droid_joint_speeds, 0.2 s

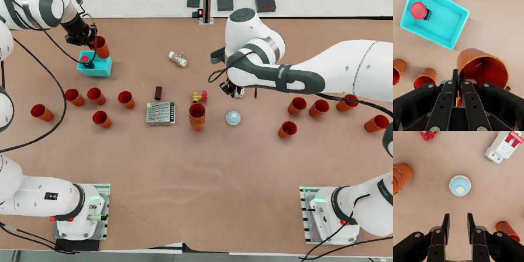R joints 34 17 11 -104 -1 112 17, 411 -112 219, -13 -7 -99, 47 -88 0, 28. L joints -1 12 0 -108 -4 122 -24, 615 490 249, 3 -6 -100, 40 -92 7, 5. Camera -39 29 1061, 32 2 -95, 1 -100 -1

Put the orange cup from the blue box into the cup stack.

[-0.27, -0.30, -0.21, -0.50, 0.04, 0.26, -0.07, 0.69, -0.19, -0.44, -0.25, -0.54, -0.08, 0.25, 0.29, 1.00]
